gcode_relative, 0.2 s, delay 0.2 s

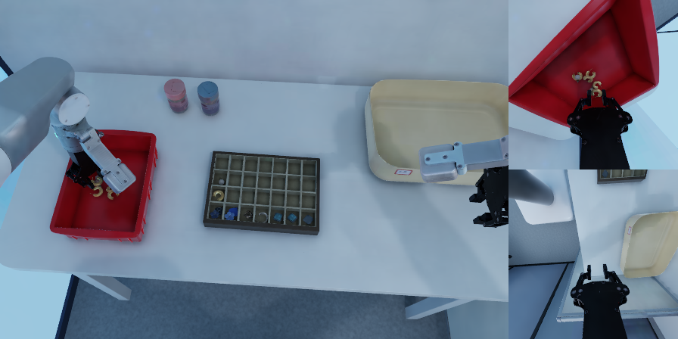R 383 -294 269, 0 -1 -100, 100 2 0, 29. L 467 411 68, -12 8 -99, -83 53 14, 24. Camera 122 37 862, 45 4 -89, 9 -100 0

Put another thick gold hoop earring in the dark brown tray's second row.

T1 G91 G1 X0.0 Y0.0 Z0.0 A0.0 B0.0 C0.0 S29.8
T2 G91 G1 X0.5 Y-5.8 Z12.2 A-1.1 B-2.1 C0.0 S19.1
